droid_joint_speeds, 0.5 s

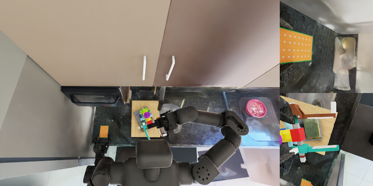R joints -90 -55 85 -136 9 -27 73, 274 -47 293, 5 29 -96, -33 91 26, 63. L joints 60 23 7 -115 26 -14 6, 247 350 43, 90 4 -43, 7 -100 4, 71. Camera 77 58 1347, 39 -1 -92, 0 -100 1

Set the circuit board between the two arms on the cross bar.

[0.51, -0.08, -0.18, -0.05, 0.01, 0.05, -0.75, 0.09, 0.53, 0.03, 0.01, -0.56, 0.76, -0.01, -0.39, 0.68]
